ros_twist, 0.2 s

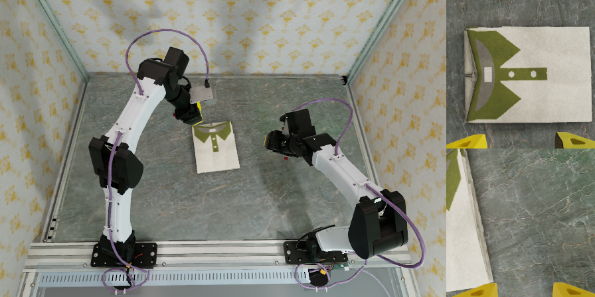R 332 -181 144, 49 29 -82, -8 -92 -37, 30. L 395 70 228, 7 -48 -87, -99 -16 1, 36. Camera -135 22 987, 47 -3 -88, -2 -100 3

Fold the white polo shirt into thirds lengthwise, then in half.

right_twist: {linear: {x: 0.000, y: 0.000, z: 0.000}, angular: {x: 0.00, y: 0.00, z: 0.00}}
right_gripper: {position: 0.030}
left_twist: {linear: {x: 0.000, y: 0.000, z: 0.000}, angular: {x: 0.00, y: 0.00, z: 0.00}}
left_gripper: {position: 0.036}
